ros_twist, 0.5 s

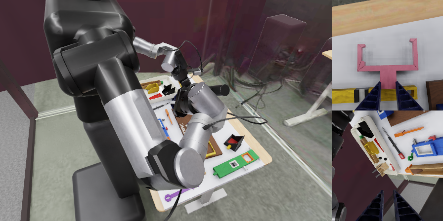R 244 -47 229, 0 75 -66, -49 -57 -65, 17. L 464 166 40, 48 -11 -87, -18 -98 3, 23. Camera -19 -605 821, 26 64 -72, 92 -38 0

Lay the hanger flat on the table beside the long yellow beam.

right_twist: {linear: {x: 0.000, y: 0.000, z: 0.000}, angular: {x: 0.00, y: 0.00, z: 0.00}}
right_gripper: {position: 0.016}
left_twist: {linear: {x: 0.018, y: 0.010, z: -0.011}, angular: {x: 0.04, y: -0.02, z: 0.00}}
left_gripper: {position: 0.000}
